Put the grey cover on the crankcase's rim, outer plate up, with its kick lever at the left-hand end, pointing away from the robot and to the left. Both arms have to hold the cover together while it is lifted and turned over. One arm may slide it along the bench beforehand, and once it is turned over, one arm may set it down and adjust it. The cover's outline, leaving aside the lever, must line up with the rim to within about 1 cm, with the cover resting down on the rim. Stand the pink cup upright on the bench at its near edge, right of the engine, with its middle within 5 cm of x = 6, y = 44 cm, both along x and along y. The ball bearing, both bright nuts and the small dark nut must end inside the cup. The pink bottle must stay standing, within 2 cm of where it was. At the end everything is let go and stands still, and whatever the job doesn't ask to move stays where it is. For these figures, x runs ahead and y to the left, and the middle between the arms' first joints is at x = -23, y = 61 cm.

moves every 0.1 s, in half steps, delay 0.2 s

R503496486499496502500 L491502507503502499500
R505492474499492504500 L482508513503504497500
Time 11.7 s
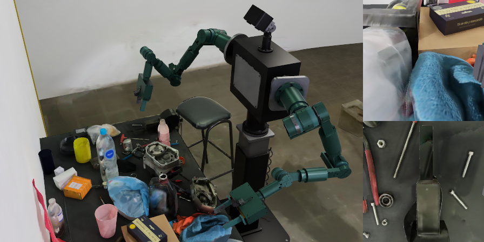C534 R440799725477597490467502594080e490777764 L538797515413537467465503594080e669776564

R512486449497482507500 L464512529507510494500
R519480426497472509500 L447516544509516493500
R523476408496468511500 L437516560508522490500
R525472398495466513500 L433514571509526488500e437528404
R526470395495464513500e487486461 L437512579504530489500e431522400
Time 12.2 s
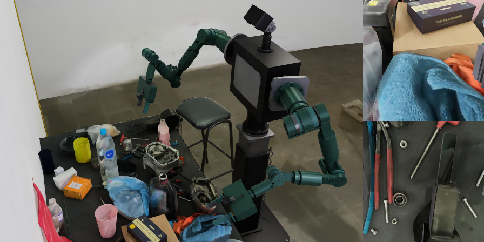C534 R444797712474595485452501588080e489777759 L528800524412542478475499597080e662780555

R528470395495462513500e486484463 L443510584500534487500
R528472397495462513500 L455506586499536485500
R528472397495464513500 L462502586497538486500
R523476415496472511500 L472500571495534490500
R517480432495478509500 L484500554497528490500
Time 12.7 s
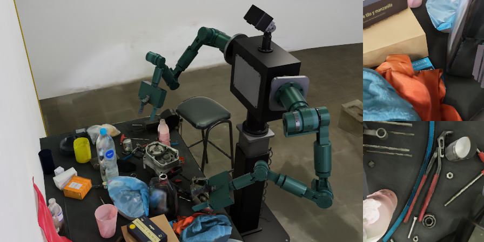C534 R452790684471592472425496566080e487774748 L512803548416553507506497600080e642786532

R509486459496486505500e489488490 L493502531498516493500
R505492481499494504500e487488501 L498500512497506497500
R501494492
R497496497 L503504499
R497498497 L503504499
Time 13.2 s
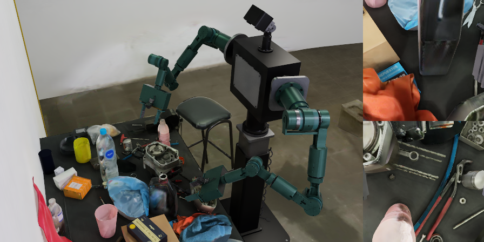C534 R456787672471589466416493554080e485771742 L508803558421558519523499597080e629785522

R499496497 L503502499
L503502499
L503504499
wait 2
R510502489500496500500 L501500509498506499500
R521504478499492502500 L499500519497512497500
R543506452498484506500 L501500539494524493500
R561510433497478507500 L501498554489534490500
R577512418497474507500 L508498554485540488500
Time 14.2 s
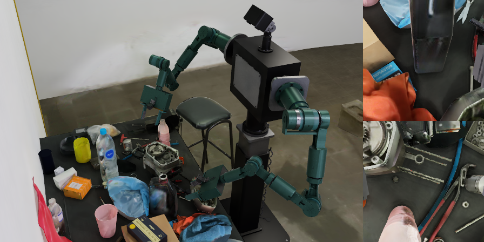C534 R459787668471589464414492550080e486772740 L509803562424561524531501595080e625784519

R587512411497472509500e524504460 L512498554483544489500
R590514407497470509500e524502460 L520500544481544489500
R587514409497470509500 L526500533479542488500
R588518411497470509500 L532502523476542489500
R591524416497470509500 L534500513474544488500
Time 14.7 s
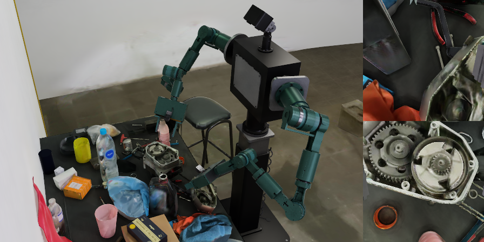C534 R480791645474585454405486527080e494774730 L513804576445574539566509575080e606777508

R594530420497470509500 L537500499474542488500e437474492
R595534422497472509500 L538498491474540490500e446476497
R594536424497472509500 L539498482474538488500
R594536426497470509500 L537496475474538488500
R578528439497476507500 L527496474480528490500
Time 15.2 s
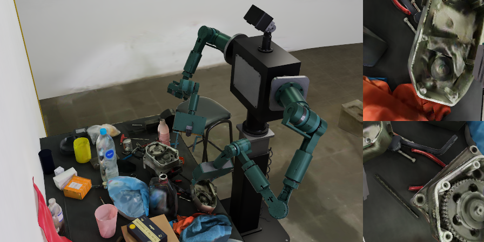C534 R505798622481581445403477500080e504775720 L524804576470588537591514539080e589770504

R565522452498482506500 L520496480486520493500
R539512470499488504500e504490482 L513498488491512497500e488500508
R518504487e491490490 L504498495496506499500e498508512
R504502495
hold
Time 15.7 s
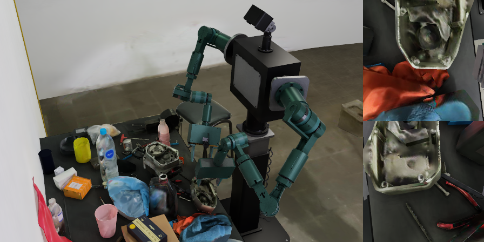C534 R522805610487579440406471483080e511775714 L530803571483594528598513517080e580764503

hold
hold
R498506495499500502491 L496508500499498504491
R495510490500498504491 L492514504499498508491
R491522479500498506482 L483528511499498515482
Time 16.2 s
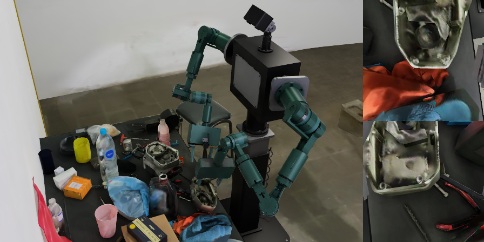C534 R522805609486579440406471483078e510774713 L529803571482595527598513517078e581766504

R484532468498498510482 L477542515496498522482
R482540463498498512482 L474550518495498526482
R480544461498498512482 L472556519495496526482e557546530
R482542461498498510482e499488485 L472552517496496522482e554542533
R483538464497498507482e498486482 L477550515497498518482
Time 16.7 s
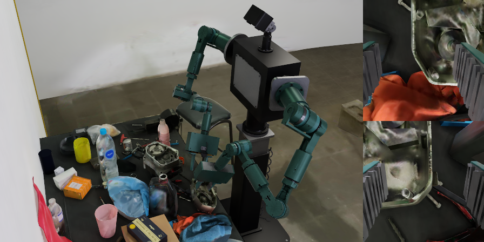C534 R518813602481577439409463482049e512774712 L523813575464590524593532518047e589771506

R487532472498500506487 L479540511498500512486
R491528478499500502494 L484534509499500504493
R493522478 L486528508
R494518481 L489524507
R496512488 L492516505e505510515
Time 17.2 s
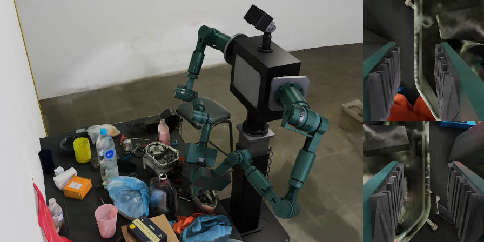C534 R514823594477575438411458481029e513772708 L517824578454586522589543519024e597778512

R498508493 L495510502e506510513
R500504496500500500491e490490492 L497504501500500500491
R500500500500500500491e487490495 L498500499500500500491
R500498500499500502484 L500500500500500500486
R500500500500500500485 L500500500500500500488
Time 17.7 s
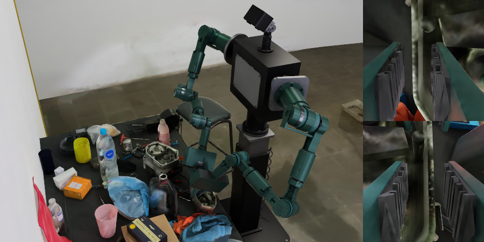C534 R513825591477575438411458481023e513770706 L516827579454586522588543519017e598779514

R500500500500500500489 L500500500500500500493
R500500500500500500494 L500500500500500500494
L500500500500500500495
L500500500499500502495
hold
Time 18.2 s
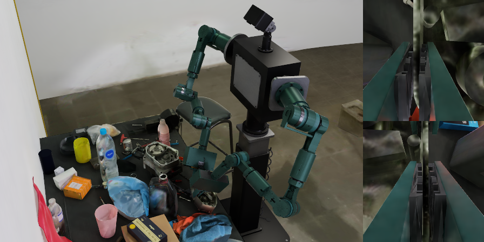C534 R514825591477575438412457481005e512770706 L516828579454586521589542519006e598779514

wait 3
R498498499
L498498499
R496492494 L496490494
R493484489 L493486489
R486472486 L486474486
R481464482500498500496 L482464485500498500495
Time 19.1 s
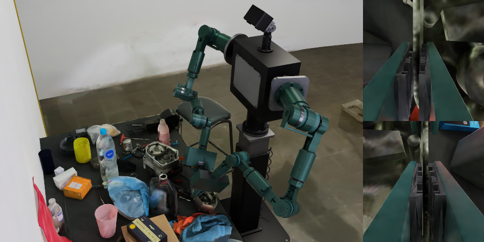C534 R514824591478575438411458481005e511769705 L516827578454586521589542520006e597779514

R476450485499492502496e462468488 L479450488500494500495
R472440490499490502496e453466493 L478440492500490500495
R468430499499488504496 L476430502499488502495e453504534
R469424508499488504496 L475424510499488504495e447504546
R470424519499486504496 L476424523498486506495
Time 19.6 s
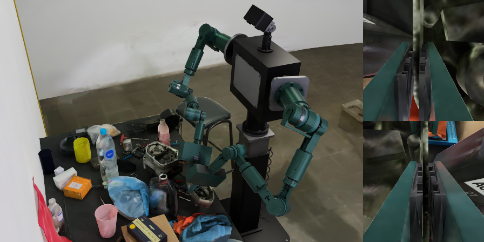C534 R508812587481575437413458476005e504762703 L511815575453586519587542524006e589777515

R471426526498486506496 L476424530498486506495
R471428532497488507496 L477428534497488507495
R472430534497488509496 L478428537497488509495
R471432532494488511496 L478428537494488511495e440488576
R470432529493488512496 L476428536493490514495e445484580
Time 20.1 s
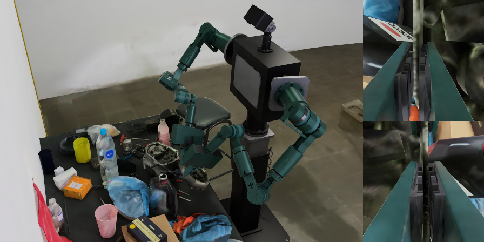C534 R501792594485573433419453466005e490756708 L505795582447584510581547535006e573776529

R471434527493490514496 L476432531492492516495
R471434526490492515496 L474432529490492515495
R471436521487492517496 L472434524489494517495
R470438519489494519496 L471434521489494519495
R470440517488496521496 L472438517488496521495e470474540
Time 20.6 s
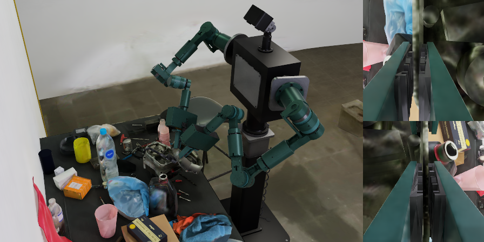C534 R493775601483566427429441463005e479750716 L499777590436577498571560538006e558770546

R474442514485496522496 L474440514485498522495e476476531
R474446512483498523496e489504524 L472444511485500524495
R476446508483500523496e494508521 L471444509482500525495
R476450506484502526496 L475448504482502525495
R479454505481502529496 L476450502481504527495
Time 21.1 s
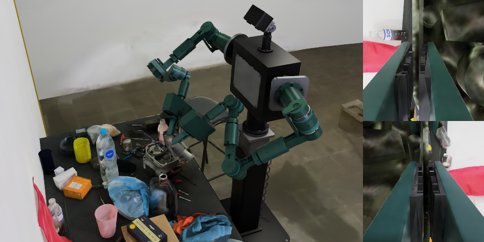C534 R486759605474551418444423470005e474748723 L491761594422561487555577531006e550762553

R482456502480504531496 L478454501480506531495
R485458501482506532496 L479454499479506533495
R489462500481508534496 L482458497479508533495e505504470
R492464499480510535496 L484460498479510535495e512508462
R498466499480510537496 L489464496480510537495
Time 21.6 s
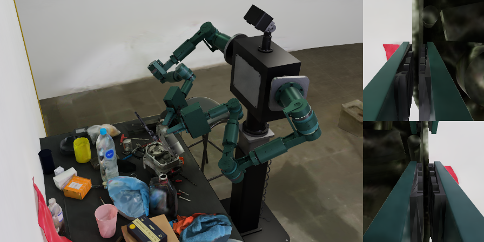C534 R481748606459527413468406486005e475752726 L485749594408534482532594514006e547758548

R500468500481512540496 L491464495479512539495
R504472500482514542496 L496468494480514542495
R511472500481514544496e539536493 L499470497480516544495e529506428
R516474502483514545496e540532491 L503472497481516546495e533506429
R521476501484516548496 L510474497483516547495
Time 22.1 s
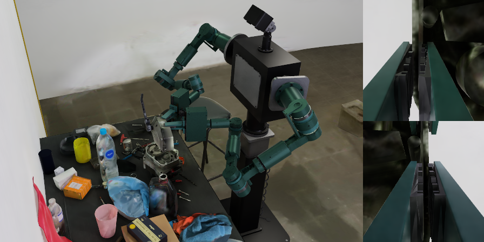C534 R480740606445493417504400506005e485763726 L483739594401495491495600495006e551758534

R527480502486518550496 L515478499484518549495
R533482504488518551496 L518478503485518552495
R540482506491518554496 L528480506489518553495
R547482507492520555496 L532482506491518554495e507500488
R552484509494518555496 L541484511494518557495e500506506
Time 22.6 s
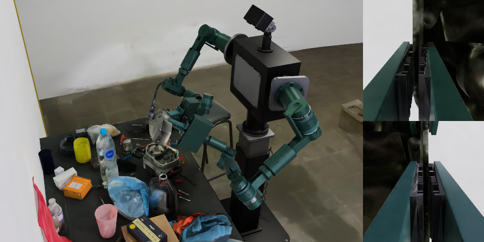C534 R486735607445456429551415513005e495770722 L487733595414450511449585487006e556756520

R557488513497518559496 L545488512496518558495
R567490516501516560496 L555488518497516559495
R572490518503514561496 L563490521503514561495
R566494518503512555496 L559494520505512555495
R562496517504510546496 L554496520504508546495
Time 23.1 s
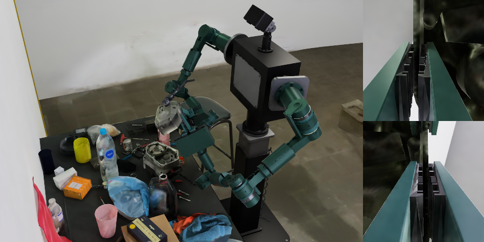C534 R500731611466429438589455502005e498771719 L500730599456414526411545498005e554757525

R543496512503504531496 L537496516503504531495
R525498507502502518496 L521496508504502518495
R512498502501500509496 L507498503502500507495
R506498500
hold
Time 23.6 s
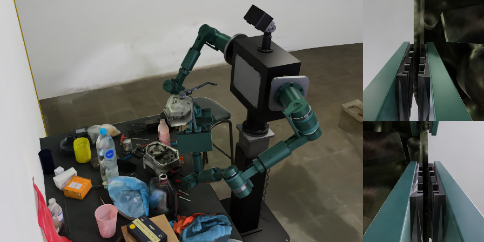C534 R512731614485423438599486494005e494769721 L511729602488404524401514506005e550759539

hold
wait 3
R503500499500500500526
R503500499500500500526
R504500501500500500519
R501502503500500500507
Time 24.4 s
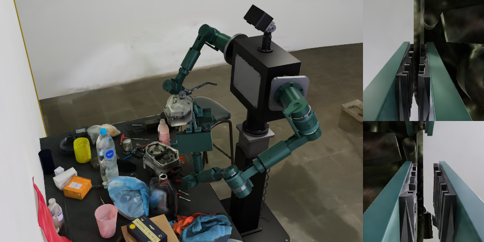C534 R512730614486423438599486495017e494769721 L510729602487404525401515505005e550759539

R500508506 L499490491
R500514511 L499484487
R492522516498500493500 L497476480
R483528522495502485500 L495470475500504500495
R457536524488504468500 L498476478503514499495
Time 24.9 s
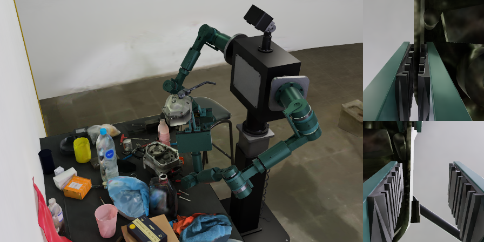C534 R513731616486423438599485496030e495770722 L510727601487404525401515504005e550758537

R433542526481504453500 L501484481503520497495
R415544528478506439500 L505496487506530496495
R404542528476506427500 L507506492508536495495
R405542527475506424500 L508512495507540494495
R412538525476506427500 L508512495507540494495
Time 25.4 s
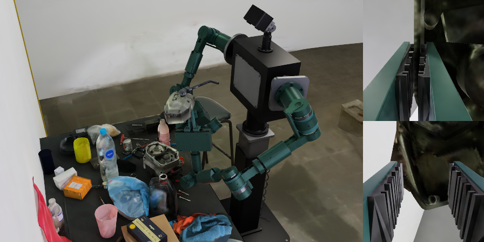C534 R497742623453427450584446499030e506776721 L510723596488404524404517524005e549755532

R420534521480504427500 L507512494507540494495
R424530521481502425500 L508512496509542493495
R434524518482500423500 L508512495509542493495
R439520514484498424500 L508512495507540494495
R450512509486492422500 L508512495507540494495
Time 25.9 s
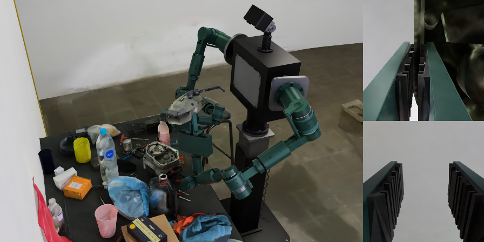C534 R474750629412470465528405513030e514779719 L512726594491403521423520560005e549757535

R459502506488490423500 L508512496509542493495e512516509
R474490501491486426500 L508512496509540493495e512518507
R486486497493482427500e451446448 L508512495507540494495
R501472492495478432540e434428441 L508512495507542494495
R510460489498474435540 L507512494507542492495
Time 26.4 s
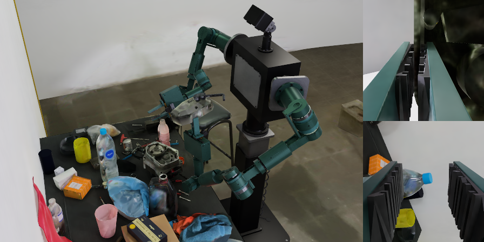C534 R463752631416533456455413521030e513774712 L514729593491402517454519587005e551760537

R525452484500470438536 L507512494507540492495
R537442480498466442524e444402445 L507512494508540495495
R551432476499460444513e439392456 L508512496508538495495
R558422477502458448500 L508512496507536494495
R575412470502452449500 L503508497504526495495
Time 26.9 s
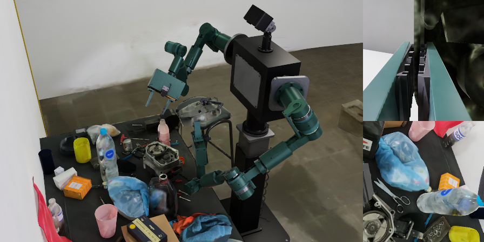C534 R469740627463570439411455501074e499751696 L516732591491401513492514599005e552762539

R587406466500448453500e479388464 L503504499503516497495
R594402465500446460500e479390475 L500502500501508498495
R596400465499446463500
R595406467499450468500
R595408469500452472500
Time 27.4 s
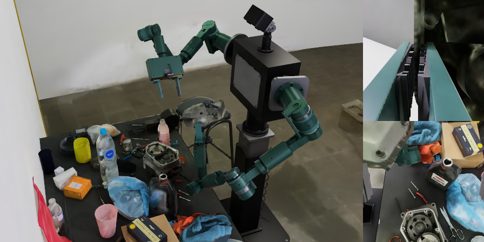C534 R491717618526575439410497457075e492722686 L517734591490401512509511599005e553763540

R573430476499464478500e498414499
R551448483499476487500e493436508
R526472493498486493500
R509490499499494497500
hold
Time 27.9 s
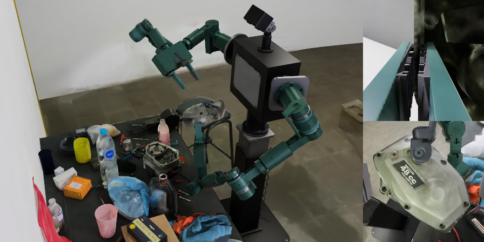C534 R510698611560565453431513429075e494699683 L517734591490401512510511599005e553763540

hold
hold
hold
R506506496500500500479
R511512493500500500479
R520528486499502497488
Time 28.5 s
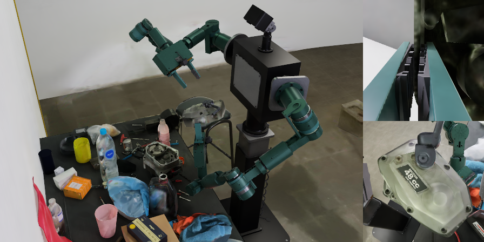C534 R511697611561565454432513428071e494699683 L517734591490401512510511599005e553763540

R529540479
R534548476499500497500e503554499
R538548473497500497500e499556504
R532544476
R530540477
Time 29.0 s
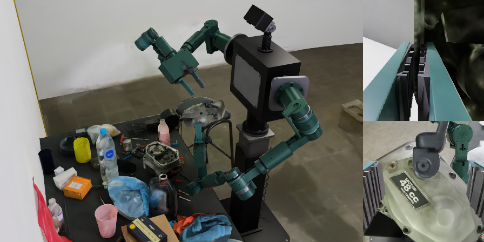C534 R518706606561563452431513428057e497708681 L517734591490401512510511599005e553763540

R528532481
R523524483e495522507
R518516487e485514512
R511512493
R505506498
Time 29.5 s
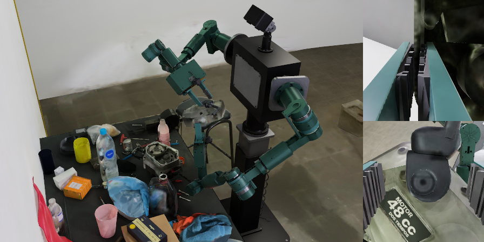C534 R525715601562562452432513428057e498716681 L517734591490401512510511599005e553763540

hold
R500500500498502499460e477500515
R500500500498502499460e472498517
R497502501500500500460
R500500500500500500465
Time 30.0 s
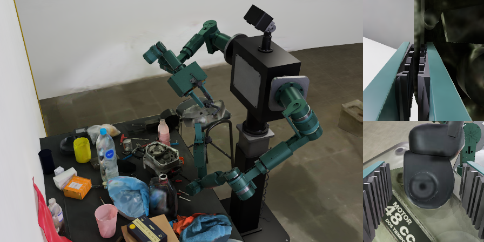C534 R526716600562562451431513429041e496717683 L517734591490401512510511599005e553763540

R500500500500500500469
R502500501501500498469
R502500501501500498469
hold
hold
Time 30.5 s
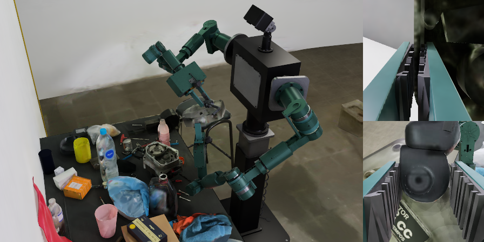C534 R525716600562562451431513429032e494717684 L517734591490401512509511599005e553763540

hold
hold
L500500500500500500520
L500500500500500500520
L500504500500500500513
R499496497e483492511 L502506501
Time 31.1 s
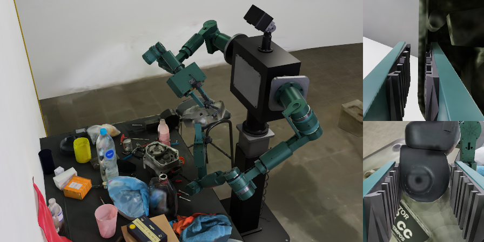C534 R525717600561563452431514429032e494717684 L517733591490401512510511599017e553763540

Re480492514 L503518499
L503530497
L497538480508496495500
L491542462518496487500
R497500501 L474538431531492475540
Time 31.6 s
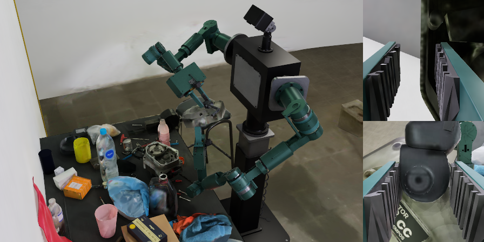C534 R525717600561563452431513429032e492716685 L517737589490401510511509599024e555766541

R499498504502502501490e477492517 L458530399544488463540
R490502515506510500490e467498526 L440530375554484452535
R470512519504514508490 L434528369558486447523
R450524526509522510490 L427534370554488441512e548512428
R441530533512528513490 L423540375550492435500e550506423
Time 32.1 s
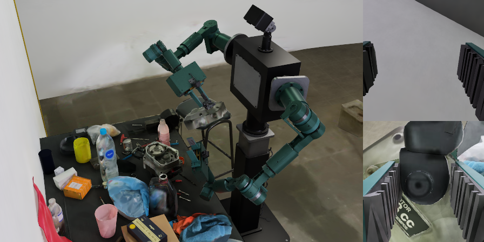C534 R523718602558565450427513433033e488716688 L507746565460413471499469595063e565773537

R434538533512530513490 L415554385540498427500
R435546531512530513490 L406562397531504422500
R437556532514530514490 L401572421515514418500
R438560530514530514490 L398578443503526418500
R438568528513530516490 L405578473490536424500e518444417
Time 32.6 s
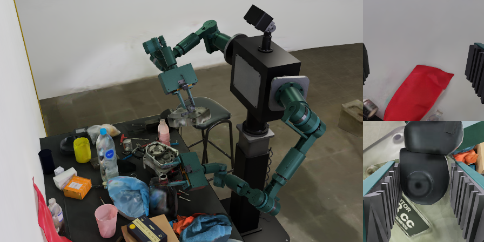C534 R506727610534576445410510457033e480722697 L482760535420473446464449578069e574770516

R441574527512528515490 L414574496481542431500e505440434
R444582524512528513490 L425576517475546442500
R449584522513526511490 L431572532471552446500
R456586520510520508490 L435568542467556451500
R459588519508514507490 L439562550467558456500
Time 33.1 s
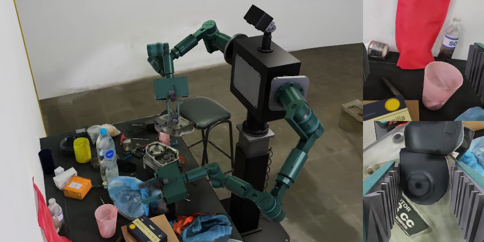C534 R490746617508586449401501486033e476730705 L459782533406528479475488596069e574753497

R465590519507508505490 L448554549472552462500
R470588517 L455542547475544469500e429430525
R476580512 L470526534482530480500e448452525
R479572511 L483514522491518490500
R486564510 L492506510496510494500
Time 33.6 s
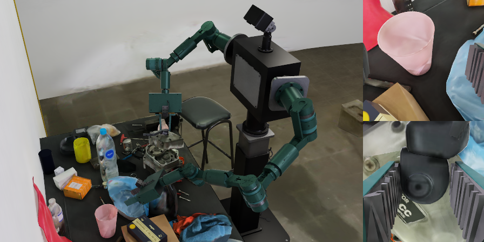C534 R480769622499588453400497497033e475742713 L445798545420560509523518596069e559734497

R488558508
R493544506
R500534506e507520511
R499522508
R502510505
